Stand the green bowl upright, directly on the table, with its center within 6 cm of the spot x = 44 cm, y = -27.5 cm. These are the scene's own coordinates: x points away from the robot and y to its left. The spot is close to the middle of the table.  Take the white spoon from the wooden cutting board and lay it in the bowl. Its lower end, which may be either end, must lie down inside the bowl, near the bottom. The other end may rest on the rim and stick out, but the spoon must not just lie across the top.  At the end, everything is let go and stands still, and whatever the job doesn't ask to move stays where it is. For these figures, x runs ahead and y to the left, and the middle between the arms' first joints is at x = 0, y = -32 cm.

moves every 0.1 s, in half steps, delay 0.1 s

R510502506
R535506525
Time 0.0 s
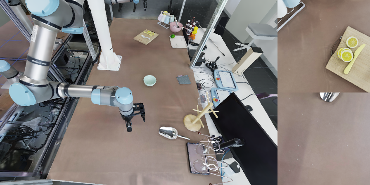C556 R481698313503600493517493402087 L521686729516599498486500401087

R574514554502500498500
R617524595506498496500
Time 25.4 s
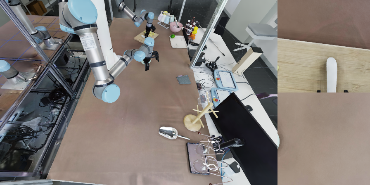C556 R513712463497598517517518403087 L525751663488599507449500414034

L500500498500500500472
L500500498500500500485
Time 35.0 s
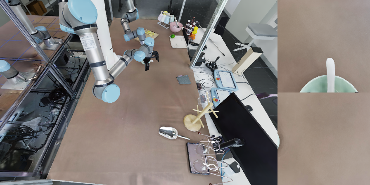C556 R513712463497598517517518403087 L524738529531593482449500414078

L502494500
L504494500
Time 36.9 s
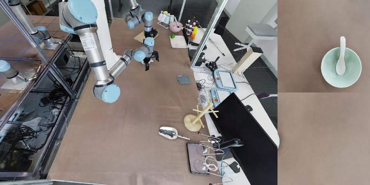C556 R513712463497598517517518403087 L520708546502600499449500414087

L496490506
L498496502
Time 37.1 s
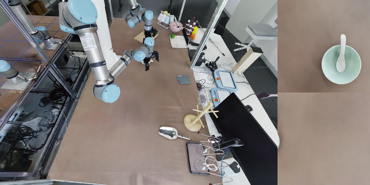C556 R513712463497598517517518403087 L519706547501600500449500414087

hold
hold
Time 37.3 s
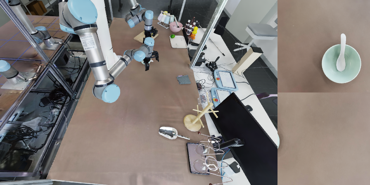C556 R513712463497598517517518403087 L519706547500600500449500414087

hold
hold
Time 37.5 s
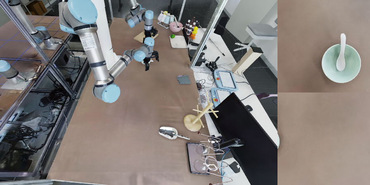C556 R513712463497598517517518403087 L519706547500600500449500414087

hold
hold
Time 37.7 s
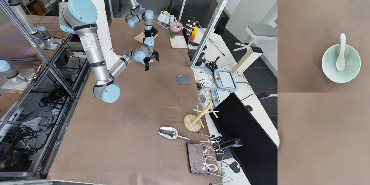C556 R513712463497598517517518403087 L519706547500600500449500414087

hold
hold
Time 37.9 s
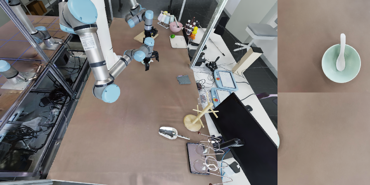C556 R513712463497598517517518403087 L519706547500600500449500414087

hold
hold
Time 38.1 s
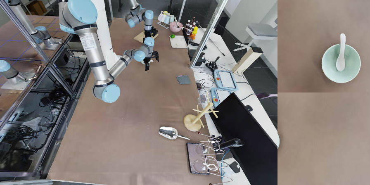C556 R513712463497598517517518403087 L519706547500600500449500414087

hold
hold
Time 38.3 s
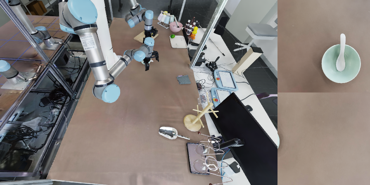C556 R513712463497598517517518403087 L519706547500600500449500414087

hold
hold
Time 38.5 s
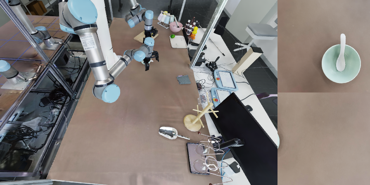C556 R513712463497598517517518403087 L519706547500600500449500414087

done
